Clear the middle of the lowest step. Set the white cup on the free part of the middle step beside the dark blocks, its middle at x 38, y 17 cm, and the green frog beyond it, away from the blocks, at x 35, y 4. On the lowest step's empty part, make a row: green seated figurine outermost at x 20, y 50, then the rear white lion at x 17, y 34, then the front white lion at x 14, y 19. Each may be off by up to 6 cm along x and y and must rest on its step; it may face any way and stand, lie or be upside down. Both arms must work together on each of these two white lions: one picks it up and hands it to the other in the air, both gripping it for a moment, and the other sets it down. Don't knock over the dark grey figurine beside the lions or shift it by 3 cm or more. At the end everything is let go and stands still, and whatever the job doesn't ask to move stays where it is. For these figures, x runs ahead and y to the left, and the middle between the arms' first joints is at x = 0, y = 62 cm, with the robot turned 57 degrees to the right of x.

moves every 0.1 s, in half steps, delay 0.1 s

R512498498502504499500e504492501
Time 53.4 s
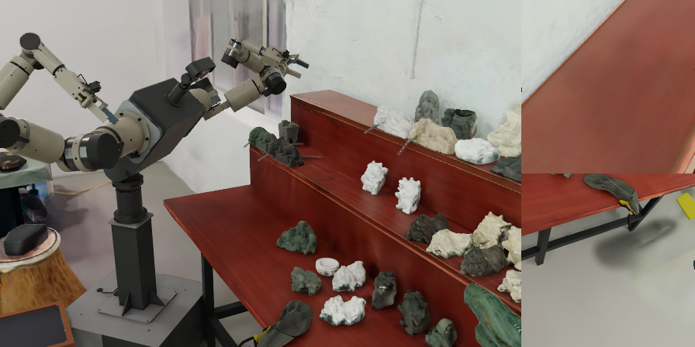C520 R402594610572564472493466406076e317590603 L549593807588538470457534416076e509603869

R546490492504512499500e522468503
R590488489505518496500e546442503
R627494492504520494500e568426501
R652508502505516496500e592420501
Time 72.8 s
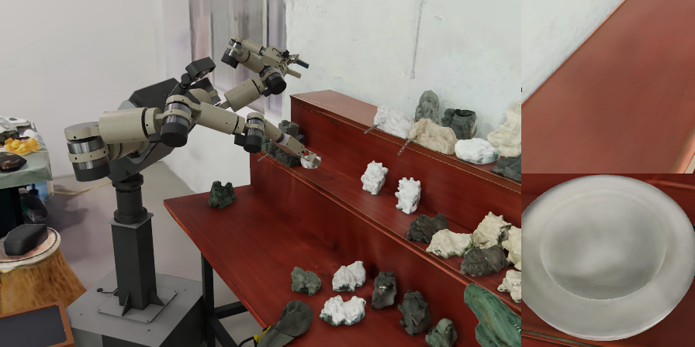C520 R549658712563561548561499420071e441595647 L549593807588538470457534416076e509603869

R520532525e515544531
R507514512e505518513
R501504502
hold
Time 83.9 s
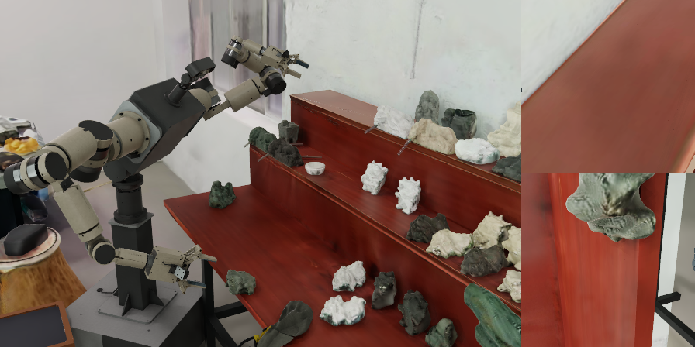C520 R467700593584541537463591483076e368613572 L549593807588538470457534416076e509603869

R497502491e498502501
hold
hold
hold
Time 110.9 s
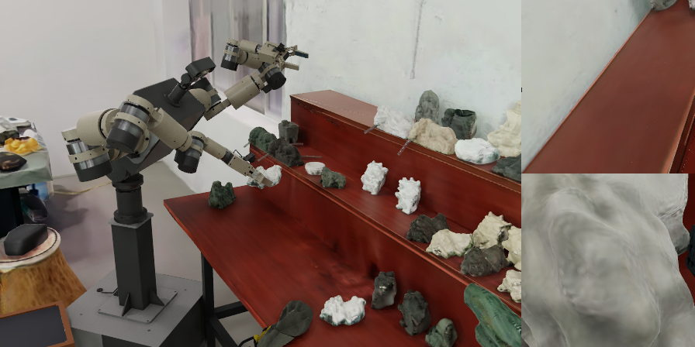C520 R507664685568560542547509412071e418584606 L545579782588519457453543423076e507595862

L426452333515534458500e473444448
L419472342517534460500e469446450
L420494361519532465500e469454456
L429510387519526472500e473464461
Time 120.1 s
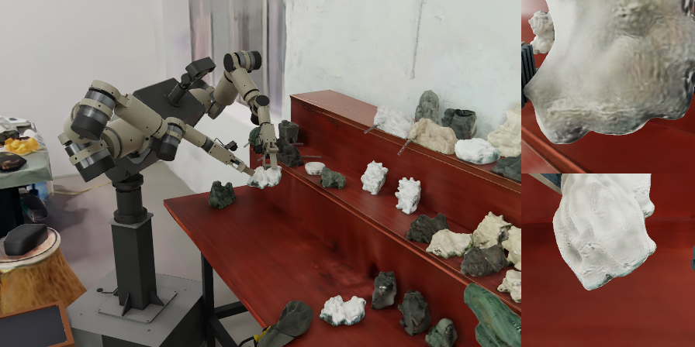C520 R492651676568560542547509412075e398573600 L511661685511563423481577561065e475581797

L462590552522488507490e498500501
L442616574529484509490e501500502
L429620592532484505490e501500504
L424606600530488502490e501498504
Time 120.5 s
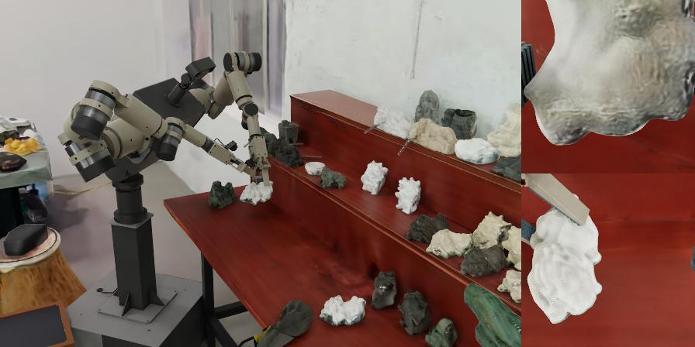C520 R492651676568560542547509412075e398573600 L502681698516576437470564571065e475580797

L431582597525492497490e502498506
L448556579518496496490e509500507
L462532548512500498490e503500503
L485510516e500500500
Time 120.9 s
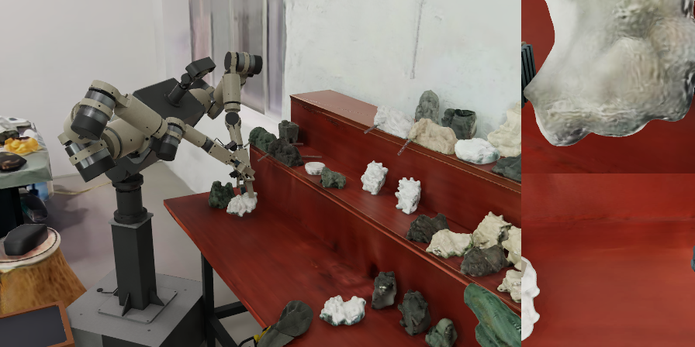C520 R492651676568560542547509412075e398573600 L489697717520585451467553578065e475580798

L497502503
hold
hold
hold
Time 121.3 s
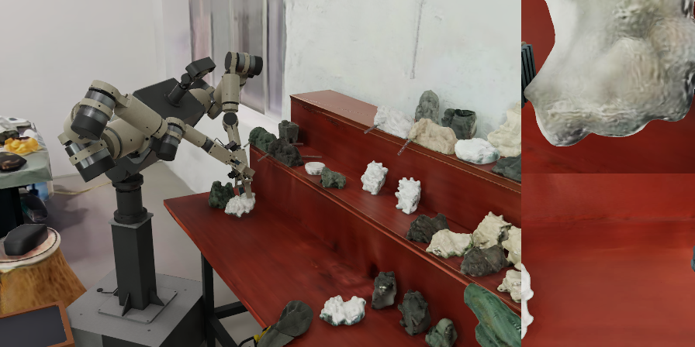C520 R492651676568560542547509412075e398573600 L488697718520586452467552579065e476581798

hold
L500512500e515512499
L500532500e535532498
L497536499e537538497
L496520499e519520499
L498504501
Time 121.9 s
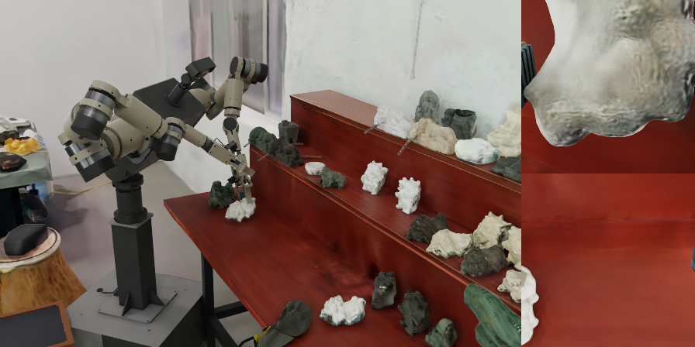C520 R492651676568560542547509412075e398573600 L488703718520586453468552579066e481586797

hold
hold
hold
L500500500500500500514
L500500500500500500511
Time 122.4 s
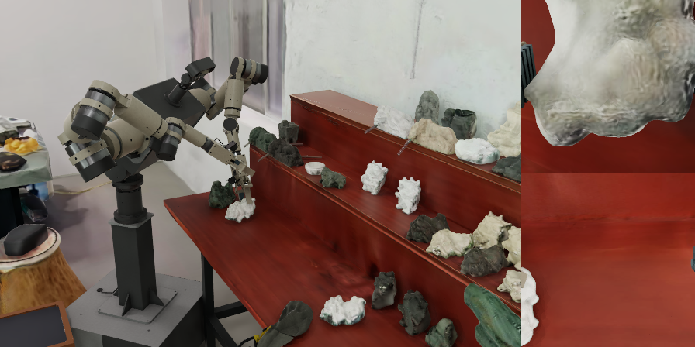C520 R492651676568560542547509412075e398573600 L488703718520586453468552579066e481586797

L500500500500500500510
hold
hold
hold
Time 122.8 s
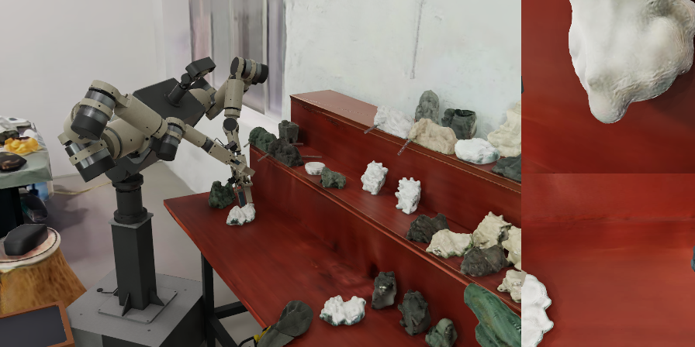C520 R492651676568560542547509412075e398573600 L488703718520586453468552579075e481586797

hold
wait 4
L499496498e498496501
L495486493499502503500e485486501
L489474487497504503500e468472499
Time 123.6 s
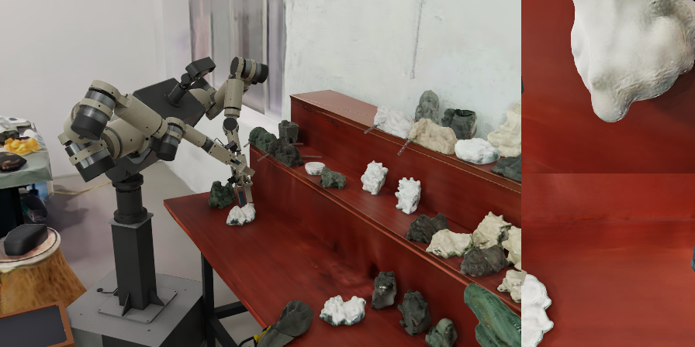C520 R492651676568560542547509412075e398573600 L488702717520586452467552579075e480585797

L490466489497504503500e452462498
L489462498501506502500e440458499
L492462507505504502500e429458498
L496464518509502501500e427462499
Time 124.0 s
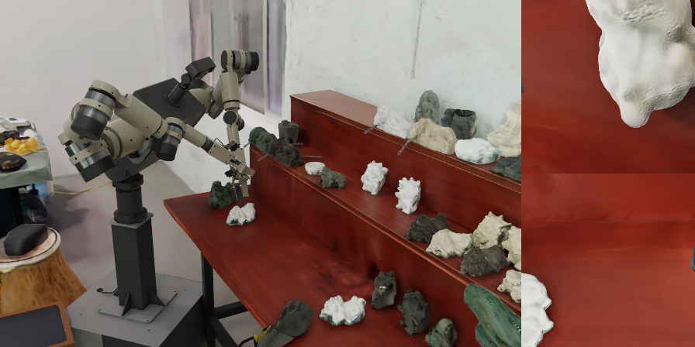C520 R492651676568560542547509412075e398573600 L484695716515586451468551580075e470577797

L500468530511500500500e428468501
L503472537513496500500e432474501
L505476538515494499500e441482500
L507480531513494500500e453488500
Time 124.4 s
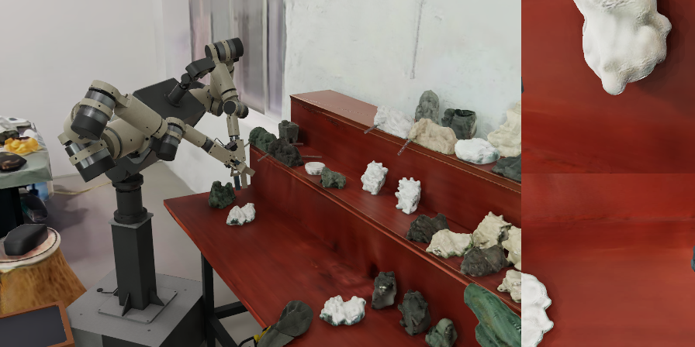C520 R492651676568560542547509412075e398573600 L484689723514590460467543584075e456571797

L507488519506496500500e472494500
L505496507e489498500
hold
hold
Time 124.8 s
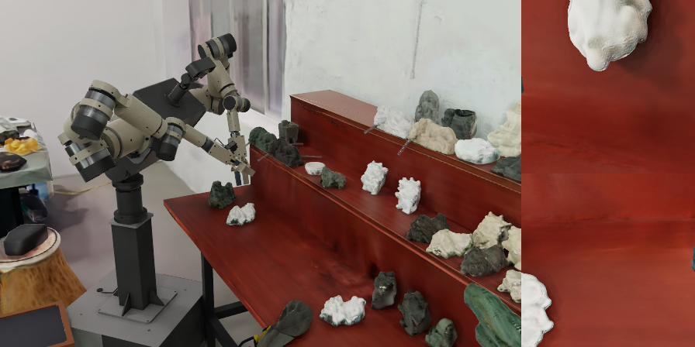C520 R492651676568560542547509412075e398573600 L485687726515592464465539585075e450570797

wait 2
R507500495500502500500e503500501
R525504482500506500500e509504501
R548508463499510498500e518512498
R569512445499514496500e526520495
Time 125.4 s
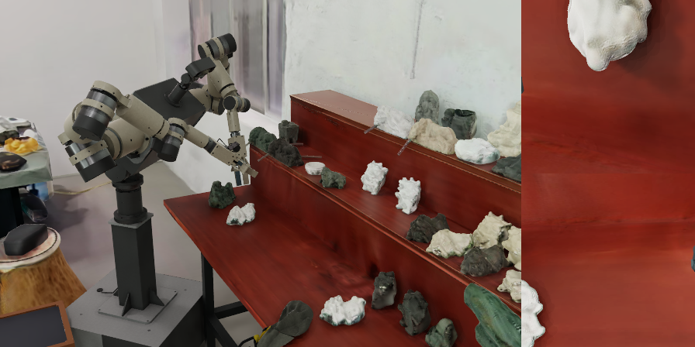C520 R496652673569560540544508411075e400575600 L485687726515592464465539585075e450570797

R587518428499518496500e535528496
R598524413501522497500e541534496
R605528398501526497500e545540494
R608534382499530496500e547546496
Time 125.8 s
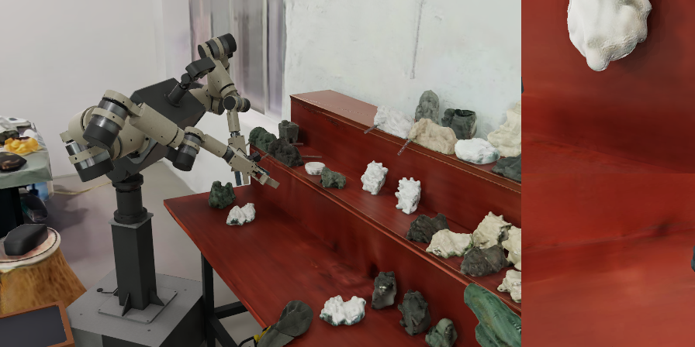C520 R516656656576558529530507405075e408581599 L485687726515592464465539585075e450570797

R607542372499530496500e547554496
R601548361499532496500e547560496
R590552350499534496500e546564498
R576558347497534499500e542566499
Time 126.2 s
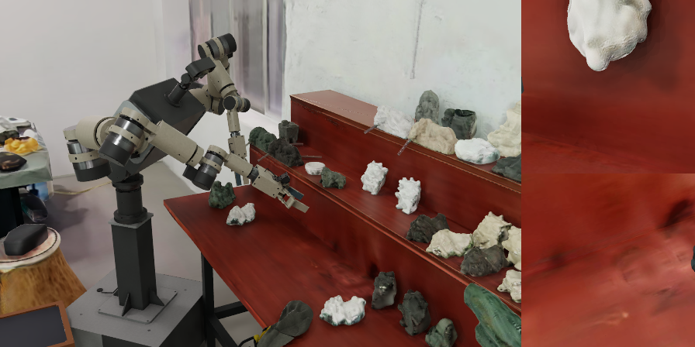C520 R539665626583555509507505400075e417593598 L485687726515592464465539585075e450570797

R562562343497534499500e539568501
R544564346497534499500e534570500
R528564349496532499500e529570502
R514562359496530499500e525568504
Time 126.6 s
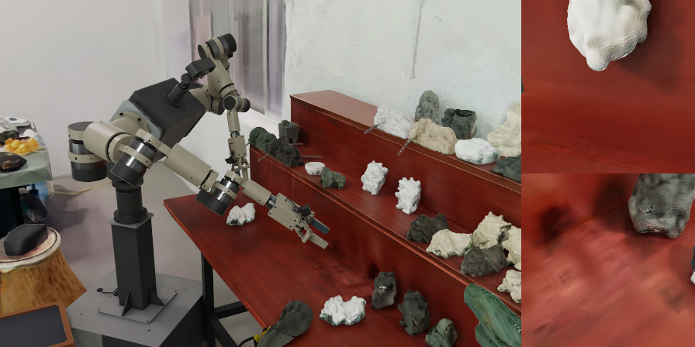C520 R551677592583554486481503402075e425607598 L485687726515592464465539585075e450570797

R501558368496528499500e519562506
R492554384496526499500e515556505
R487546400494522500500e513550506
R484536421496518501500e508540505
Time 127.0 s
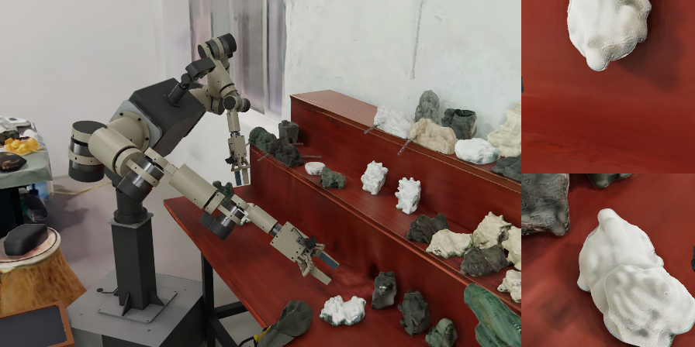C520 R551688567579553469463500407075e429619599 L485687726515592464465539585075e450570797

R486526443498512501500e505528502
R491516469498506501500e503516501
R496506489e501506502
hold
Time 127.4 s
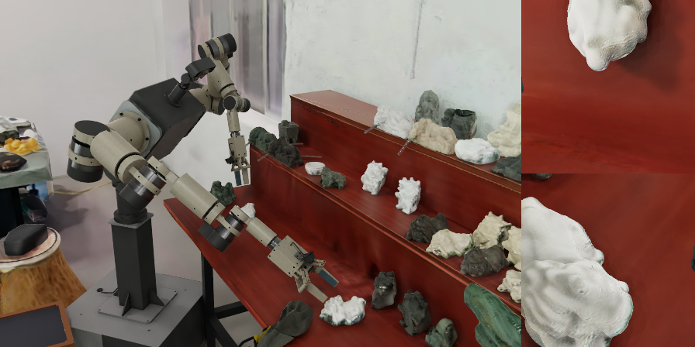C520 R548693554575553460455497411075e430625600 L485687726515592464465539585075e450570797

hold
hold
hold
R506510500497502499460
R514520497495504498460
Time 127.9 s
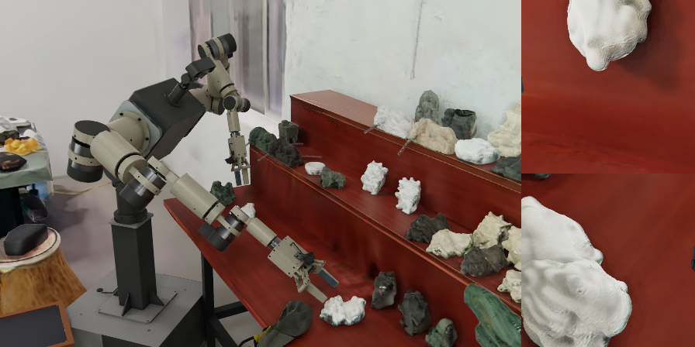C520 R548694554575552460454497411071e431626600 L485687726515592464465539585075e450570797

R516524498497504499460
R515522501497502499460
R500500500500500500500
R500500500500500500514
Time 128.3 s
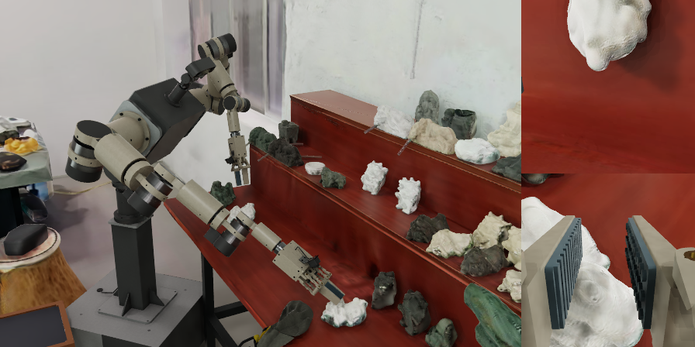C520 R551695554575550456452496412014e433632604 L485687726515592464465539585075e450570797

R495502498498498501527
R492494503500500500519
R497494499e499492498
hold
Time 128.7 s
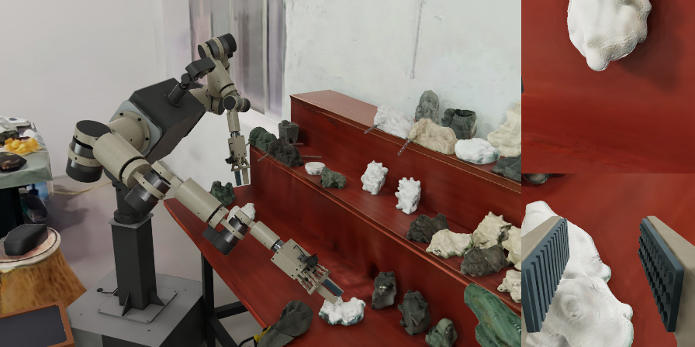C520 R551695554575550457452495412033e432629602 L485687726515592464465539585075e450570797

hold
R497476503500500500540
R493454505500500500540
R494468500500500500532
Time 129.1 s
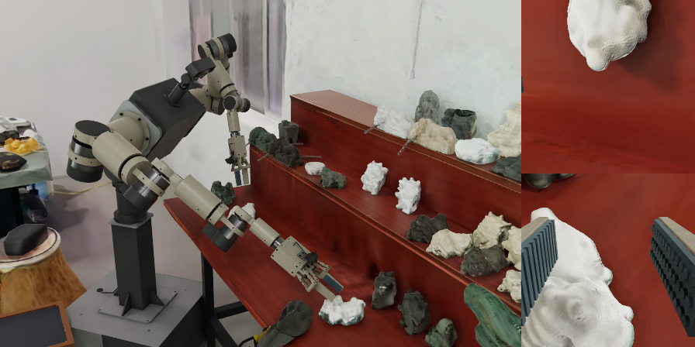C520 R550692554575550457452496412053e432627602 L485687726515592464465539585075e450570797

R497492499500500500513
hold
hold
hold
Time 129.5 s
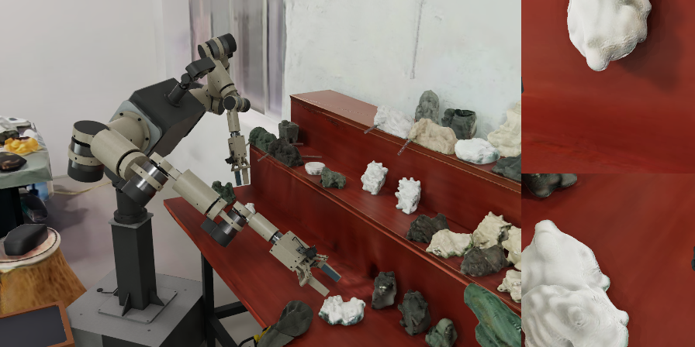C520 R550689554575550457453495412075e431623601 L485687726515592464465539585075e450570797

hold
R503500501e501502502
R506502504496496501500e503506503
R508508510492492503500e503512503
R511512513490492502500e503518503
R512516515488490502500e504522505
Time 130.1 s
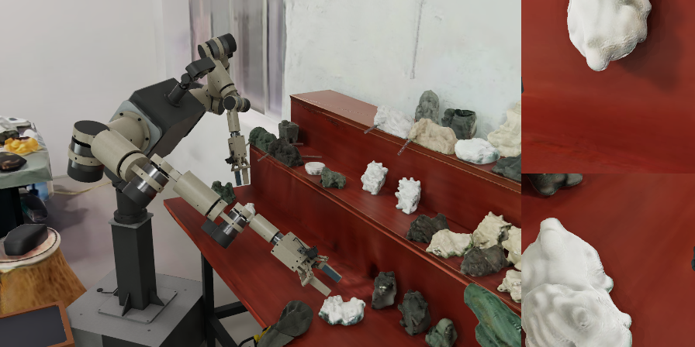C520 R551690556576549458456491411075e432625602 L485687726515592464465539585075e450570797

R512522515487488505500e504526505
R509528514487488505500e504530505
R505534515486488507500e504530505
R502538510486488507500e502530506
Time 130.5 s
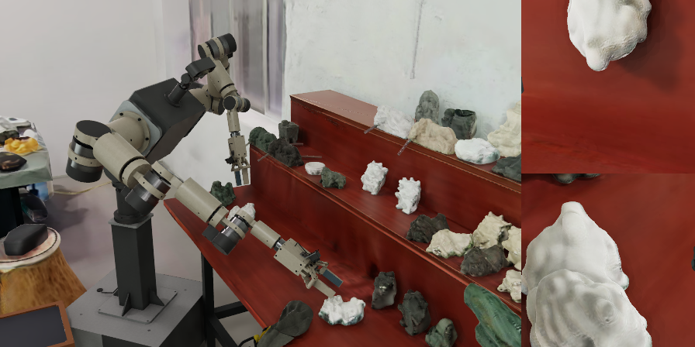C520 R553694559578547459463482409075e432630602 L485687726515592464465539585075e450570797

R499540509486490507500e502530506
R493542505486492509500e502526506
R491540505488492509500e499524504
R492534501492494507500e499520504
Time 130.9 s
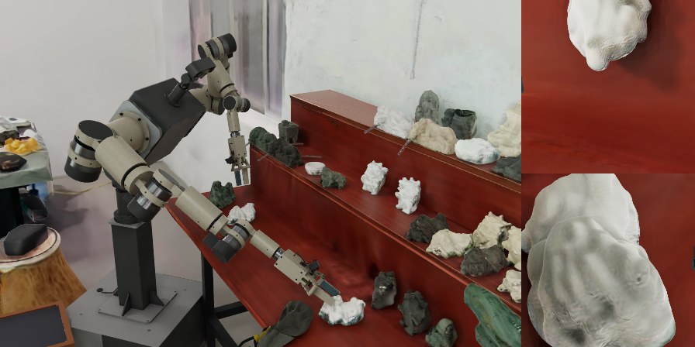C520 R552704561578548461473469409075e433636604 L485687726515592464465539585075e450570797

R494526500494496506500e501516504
R496516499e501508502
R498506501e500504500
hold
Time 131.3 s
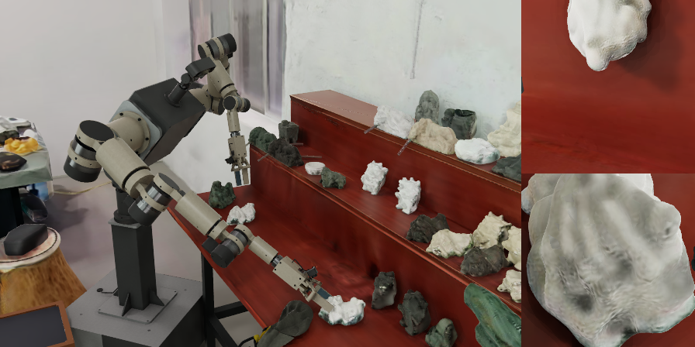C520 R551708561578549461477464410075e433639604 L485687726515592464465539585075e450570797

hold
hold
hold
R500500500500498500460
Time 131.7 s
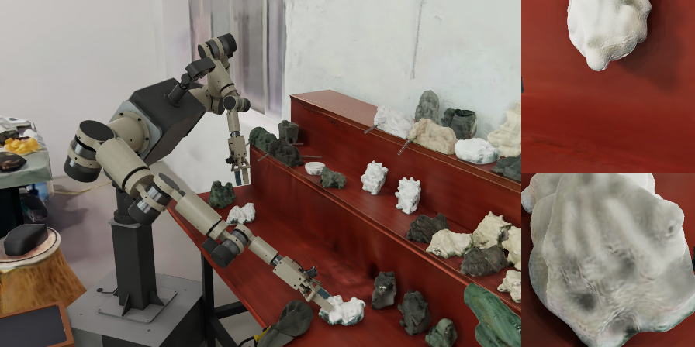C520 R551708561578549461477464409075e433639604 L485687726515592464465539585075e450570797

R500500500500500500460
R499502498500500500460
R500502500500500500460
R500502500500500500460
